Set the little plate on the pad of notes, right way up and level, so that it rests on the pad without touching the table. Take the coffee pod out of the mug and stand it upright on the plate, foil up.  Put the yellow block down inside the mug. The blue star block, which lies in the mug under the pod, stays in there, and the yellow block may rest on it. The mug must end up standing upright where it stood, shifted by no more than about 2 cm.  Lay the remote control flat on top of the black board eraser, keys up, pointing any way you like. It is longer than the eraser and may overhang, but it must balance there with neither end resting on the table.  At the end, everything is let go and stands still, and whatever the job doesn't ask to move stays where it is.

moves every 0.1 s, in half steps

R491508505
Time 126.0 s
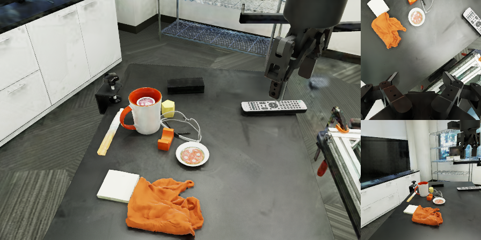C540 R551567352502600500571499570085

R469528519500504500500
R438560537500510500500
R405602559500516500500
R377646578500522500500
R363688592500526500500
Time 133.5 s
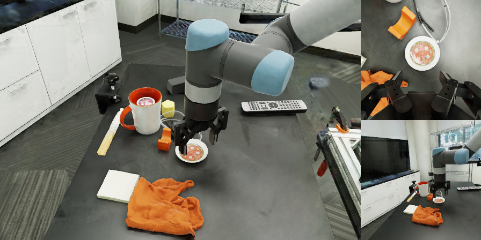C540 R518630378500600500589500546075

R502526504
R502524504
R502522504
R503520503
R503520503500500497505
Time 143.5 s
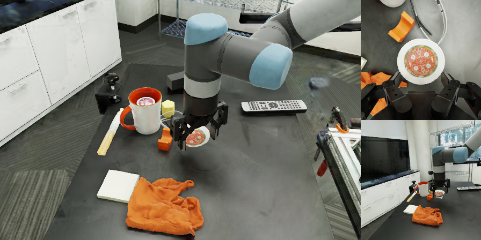C540 R518628379500600500589500546078

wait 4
R487498497500494500490
R456498487500478500490
R408498471500454500490
R360502447499428502490
R319508421499406502490
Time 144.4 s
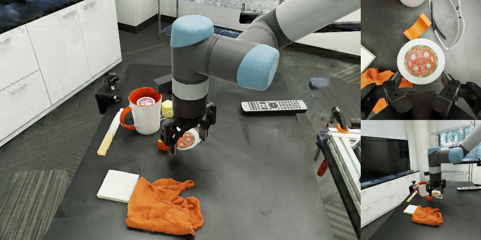C540 R509628376501600500580500560078

R296514395499392502490
R295520378502390501490
R316524375502400501490
R356522392502420501490
R404516424500446500490
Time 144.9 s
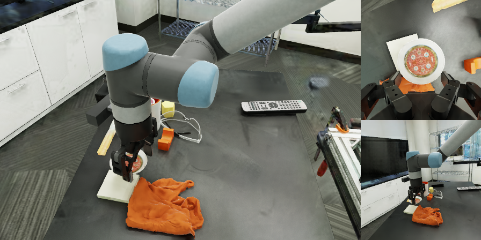C540 R481631361500600500540500592078

R444510452500468500490
R470506473500484500490
R484502485500492500490
R491500492
R494500495
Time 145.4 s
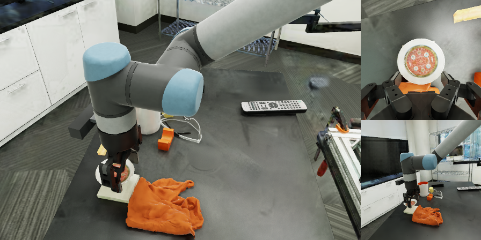C540 R476632356500600500530500595078

R497500497
hold
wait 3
R500516500
R500544500
R502560501
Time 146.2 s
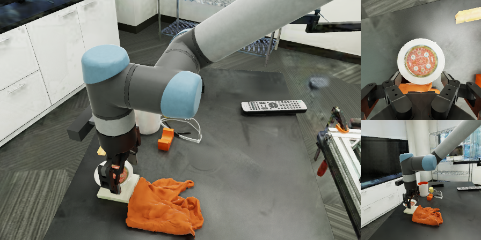C540 R476633356500600500530500595078

R502554501
R503540500
R503524500
R503514500
R503508500
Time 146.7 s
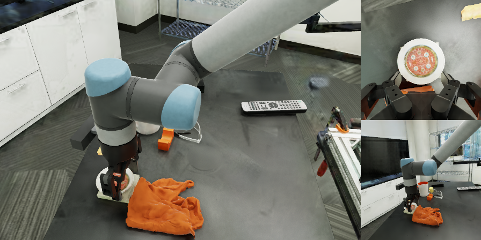C540 R476639356500600500530500595078

R503504500
hold
hold
hold
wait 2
R499498502500500500514
